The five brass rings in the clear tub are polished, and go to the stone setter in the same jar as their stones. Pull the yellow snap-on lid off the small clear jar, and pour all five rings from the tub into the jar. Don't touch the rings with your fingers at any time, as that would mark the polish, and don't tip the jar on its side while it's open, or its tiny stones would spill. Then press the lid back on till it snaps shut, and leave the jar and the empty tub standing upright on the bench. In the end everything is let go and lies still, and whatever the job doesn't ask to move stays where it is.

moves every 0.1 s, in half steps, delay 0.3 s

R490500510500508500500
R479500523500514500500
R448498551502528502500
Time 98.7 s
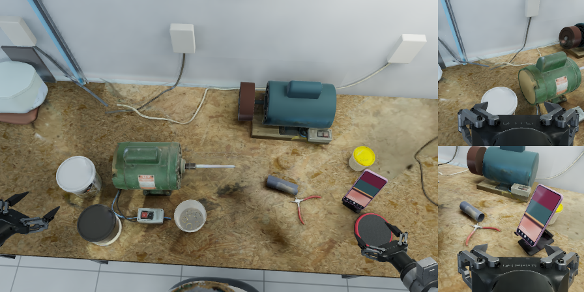C565 R617764308474558577594496534102e585735177 L381731317530559575592501462102e385696174

R429496571502542504500
R406488585504546506500e543448470
R404484593504550504500e639406477
R414518586494562504500e660442534
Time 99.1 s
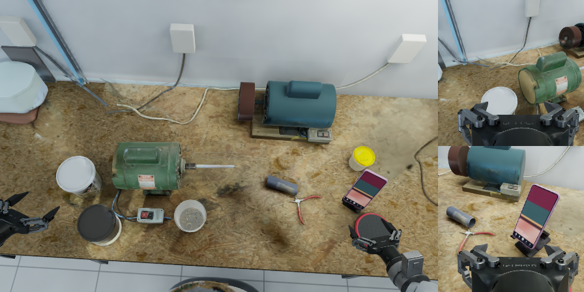C565 R613765314489559580599496516102e580739177 L381731317530559575592501462102e385696174

R404536591490574508500e626516614
R418548594486586509500e579578680
R431556597484594509500e511626734
R455562600482598507500e457642770
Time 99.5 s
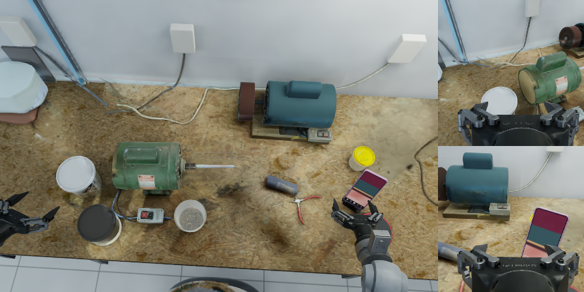C565 R605759331508552585600497492102e585738180 L381731317530559575592501462102e385696174

R471564607482602505500e416636796
R486558619484600503500e392612807
R494548626488594503500e380576806
R508540622492578502500e400532761
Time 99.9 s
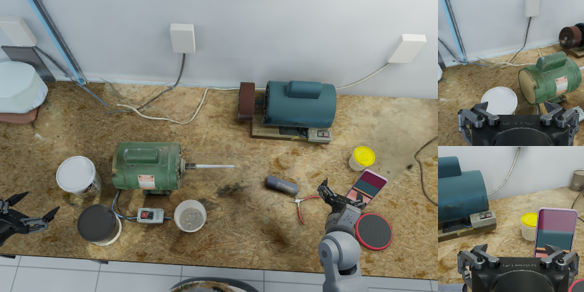C565 R603764344537553576589502455102e586749202 L381731317530559575592501462102e385696174

R525536605498550502500e439494683
R557536561498532500500
R558538537496524500500
R541524522498516500500
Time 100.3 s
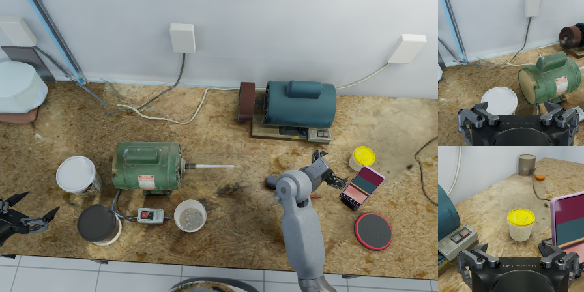C565 R608774366572557540548501413102e570761248 L381731317530559575592501462102e385696174

R521516515498508500500
R508508508
R502502504
hold
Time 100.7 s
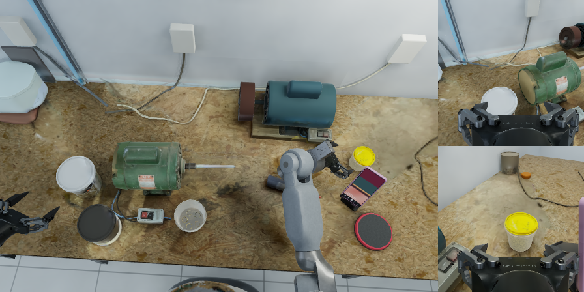C565 R617779371576557530537499407102e568759260 L381731317530559575592501462102e385696174

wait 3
R512508501
R522516505
R544528504500502500489
R558538507500502500489
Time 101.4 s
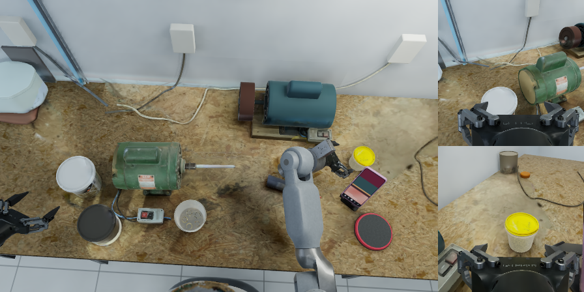C565 R617780371576557530537499407102e568758261 L381731317530559575592501462102e385696174

R562540505500502500487
R558538505498500500492
R546530504498500500493
R538524502
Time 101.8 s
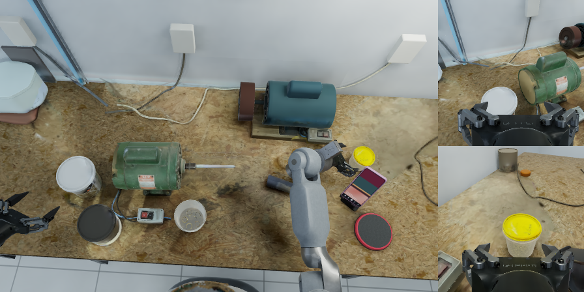C565 R626786373576557531537501407092e571758261 L381731317530559575592501462102e385696174

R524516503
R518510501
R508504500500500500460
R504502498500500500460
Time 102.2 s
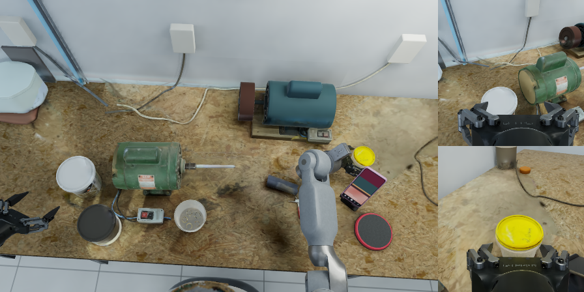C565 R634792375576558530537500407084e575756262 L381731317530559575592501462102e385696174

R502500500500500500460
R502500498500500500460
R502502498500500500460
R502502498500500500460
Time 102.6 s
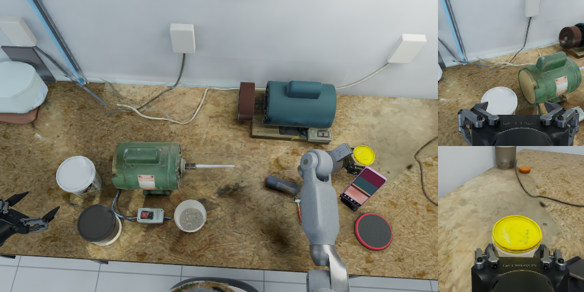C565 R635792375576557530537500407065e576756262 L381731317530559575592501462102e385696174

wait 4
R492490498
R484480497
R460452498 L518502501500508504500e490454498
R442434495 L536504504500518510500e482438501
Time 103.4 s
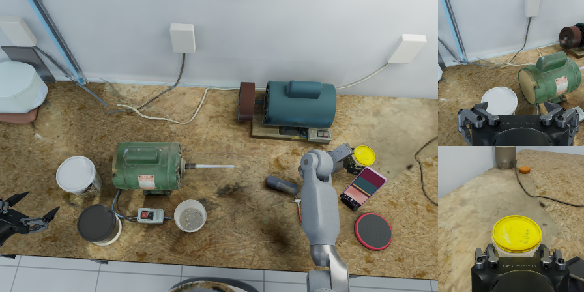C565 R635792374576558530537500407065e575756262 L381731317530559575592501462102e384694174

R414432496502488500490 L578512506499536520500
R398440493502480500490 L611516511501550526500
R385450485502474500490 L633514514501560530500
R381454484502470500490 L635516512502562532500
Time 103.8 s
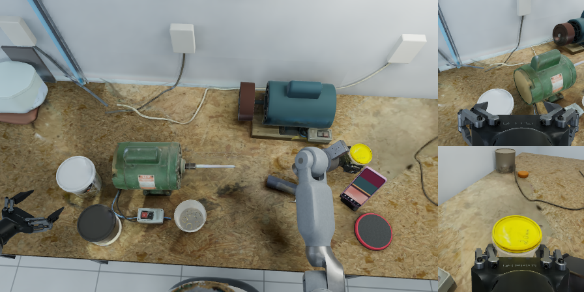C565 R627783373576558530538499407065e573757261 L387731318534561572588507453102e381689176

R381464476502462502490 L637514512502562532500
R381470472502456502490 L637516510501560530500
R390478463502450500490 L637516510501562530500
R390484459502446500490 L633518510502562532500e440494663
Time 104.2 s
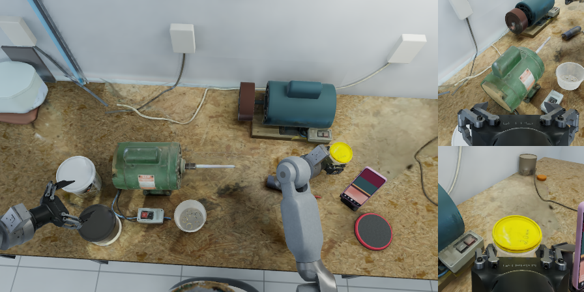C565 R605774369568558545555499417065e570761252 L412735321546569555558524422102e370683189

R396488451502442498490e602470411 L631516510504562532500e453494686
R393492449502440498490e625452424 L633514510503560530500
R399490449500440496490 L631514512501560530500
R393494449500440498490 L629512514502560532500
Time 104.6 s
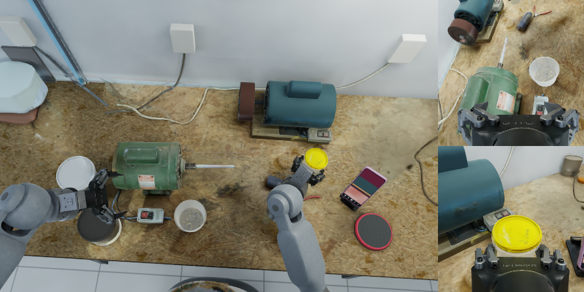C565 R578771361542558570585501448065e581759233 L443739323548582532505534406102e358679226

R397494449502440500490e617414472 L625514518504560532500
R397496449500440500490e618404492 L625514518503560530500
R401494449500440496490 L621524518501556530500e631442690
R397496449500442498490 L619532520501552530500e652436665
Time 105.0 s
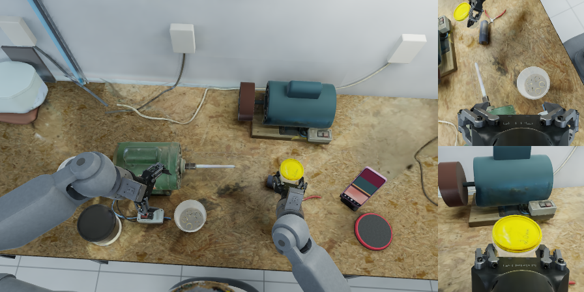C565 R559770353513557581599501484065e601748222 L467743324540591515462531413102e361675266

R410518454500452498490 L613546523503548528500
R422534462502462498490e535460528 L611558523503546526500
R438572469500478498490e507494522 L605570519501542524500
R451600476500490498490 L603576521501538522500e677486562
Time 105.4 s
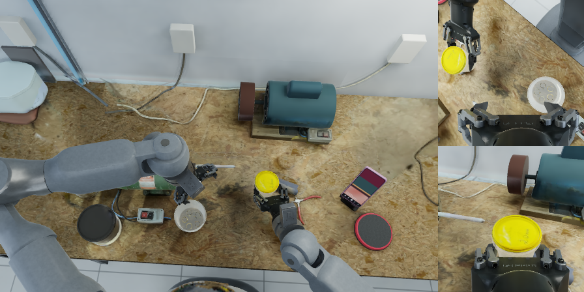C565 R537770343478557579596500526065e619732222 L493749327523597503424520438102e389665304

R463592482 L585568520501530518500e652486537
R481572487 L569554521503524516500
R494540496 L545536518500516510500
R496522498 L528524509500510506500
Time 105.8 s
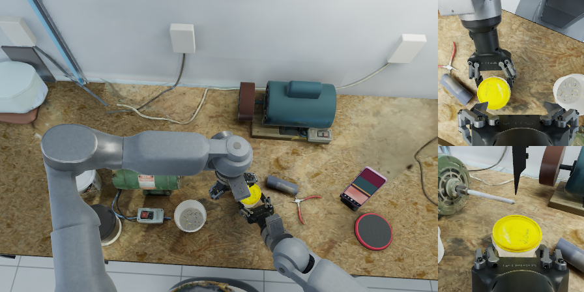C565 R525784337467557576592499540065e620731224 L515763329507600500406506466102e422663321

R498506502 L509510512
L504506502
hold
hold
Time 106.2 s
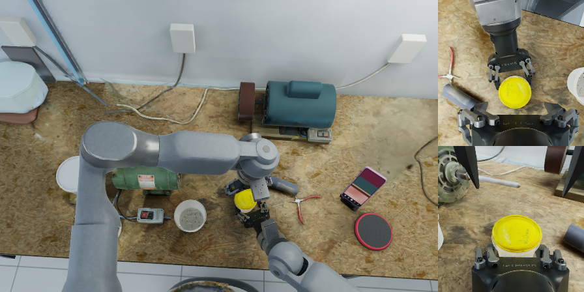C565 R523792336467557575592500540065e618734224 L524769331500600500403501477102e439663324

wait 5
L498514498
L498526498
L496550496498498502490
L498564498500498502490
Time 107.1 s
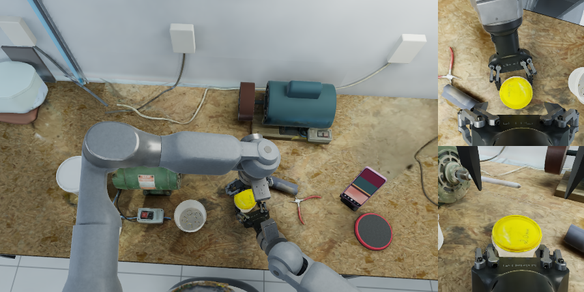C565 R523792336467557575592500540065e617734224 L524771331500600501403500477102e440665324

L496558500500500500488
L498542500500500500494
L500526502500498500495e508504500
L502516500
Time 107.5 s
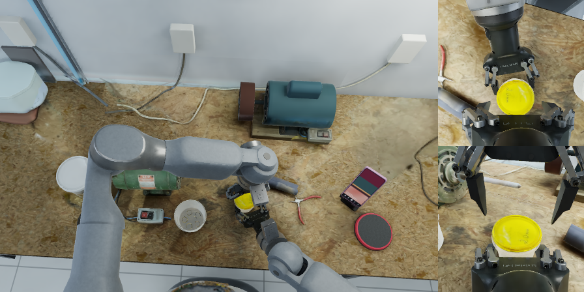C565 R523792336467557575592500540065e617734224 L524782331499600500403499477091e442669325

L500504502500500500460
Re504496510 L500500504500500500460
Re504496510 L500498502500500500460
L500498502500498500460
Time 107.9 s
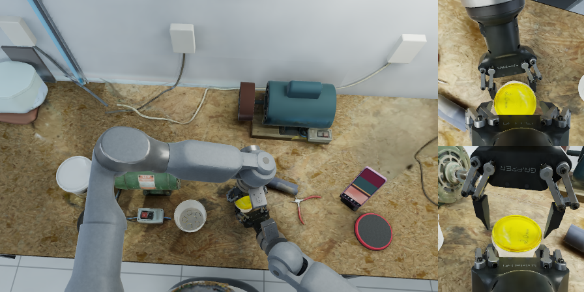C565 R523792336467557575592500540065e617734224 L524786331499600500403499477076e443671325

L500500502500498500460
R500502500 L500492502
R500506500 L500486502
R502506500 L500480502
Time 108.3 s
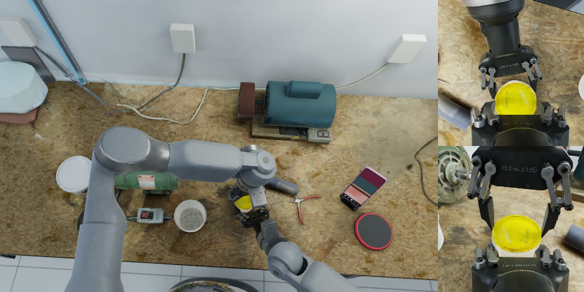C565 R523792336467557575592500540065e618734225 L523786331499600500403499477075e443671325

R504506500 L502474502
R504508498 L504452500
R506510498 L506432500
R504502500 L504448502
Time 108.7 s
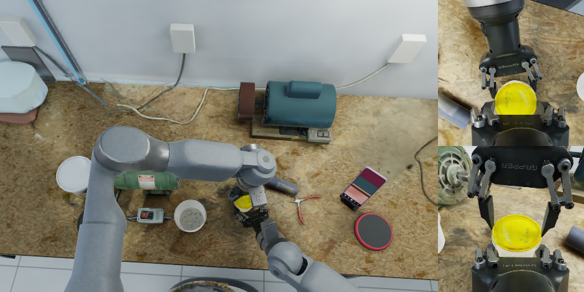C565 R522792336466556576591500541065e618734225 L523785331498600500403498477075e443670325

R504500500 L500468500
R504500500 L500484498
R504500500 L502492500
hold
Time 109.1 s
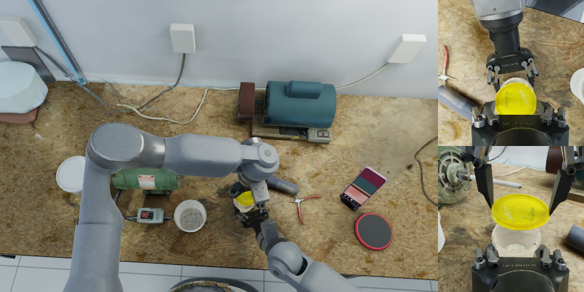C565 R523792336467557575591500541065e618734225 L523775331499600500403499476075e441665324

hold
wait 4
R502498498500500500520 L488488501
R502498496500500500520 L476480499
R514464463500500500528 L450458498
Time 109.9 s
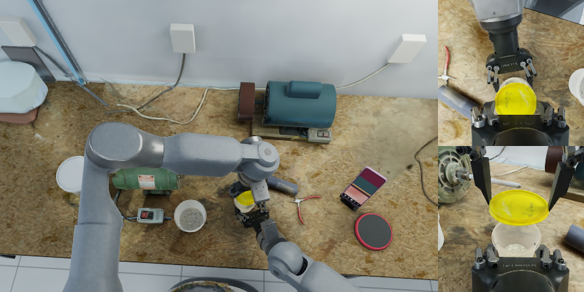C565 R523792336467557575592500540065e618733225 L523774331499600500403499476075e440664324

R527428431500500500516 L428442493
R512420421504492504514 L416430494
R492428424506484506508 L411430488e412432462
R457458440508466510505 L413430490e416426454
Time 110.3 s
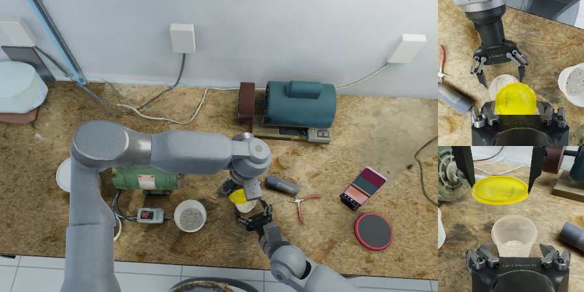C565 R527787329469558575592499539093e623726222 L513765331499600500403499476075e430658321

R422478458513450513500 L414434494
R418496468515448513500e500502506 L428448493
R417496474515448513500e488526507 L444458495e452456456
R417498476515448513500 L464474496e476454465
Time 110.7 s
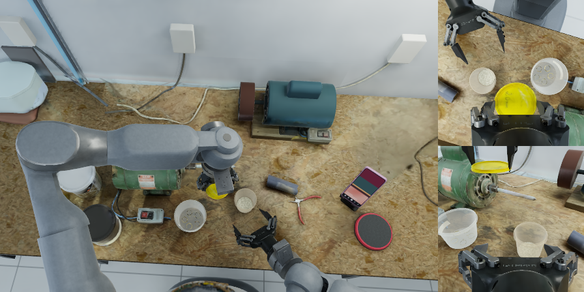C565 R518777316447550568580502561101e631713220 L495750330499600500403499476075e414646314

R415496480517448513500 L474484501
R430518497512468509500 L486496497
R445536515506486506500 L496500498
R460536510502492504500 Le512470489
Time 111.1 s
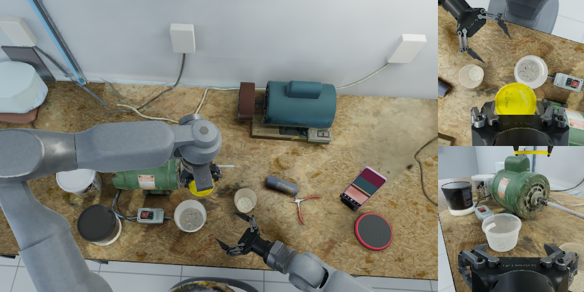C565 R502776309422539549553502585101e629717223 L487744329500600500403500476075e405639308

R477524511 Le515464487
R488510507e484522495 L496500504
R492500502e490512492
R496496502
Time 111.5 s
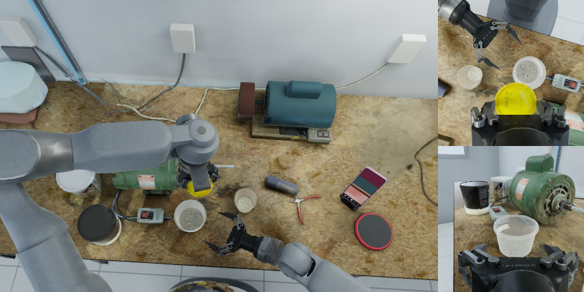C565 R492783310415535541543500590101e623728226 L487744329500600500403500476075e405637306

hold
R496496500
R496496500
hold
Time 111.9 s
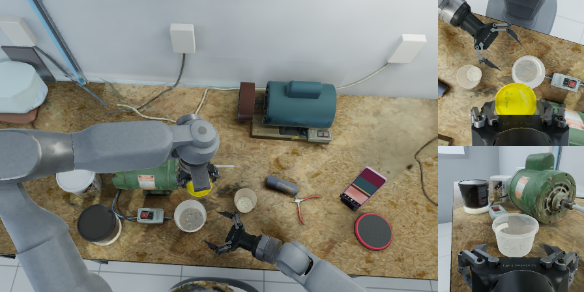C565 R492784311415534541543499590101e621730226 L486744329499600500403499476075e406635306

hold
hold
R490510506
R480520511
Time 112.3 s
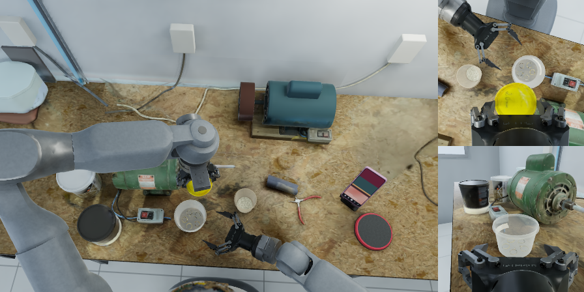C565 R491783311415534540543499590101e620731226 L486744329499600500403499476075e406635305

R463536520
R451548528
R449542528
R455532526
R459522522
